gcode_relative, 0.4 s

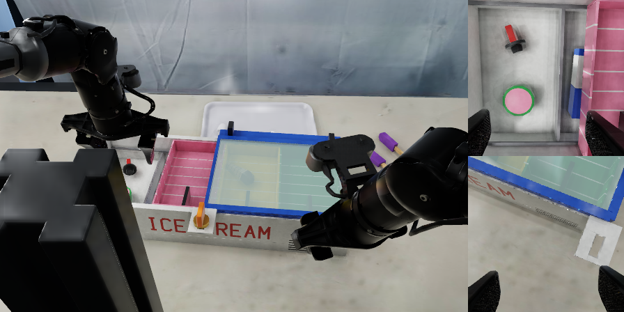R 187 -173 151, 40 15 -91, 35 -94 0, 74. L 361 148 133, 17 -3 -98, -7 -100 2, 73. Camera -157 -48 592, 75 2 -66, 3 -100 0

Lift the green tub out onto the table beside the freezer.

T1 G91 G1 X0.0 Y0.0 Z0.0 A0.0 B0.0 C0.0 S74.4
T2 G91 G1 X4.2 Y11.0 Z-1.7 A0.0 B0.0 C0.0 S74.4
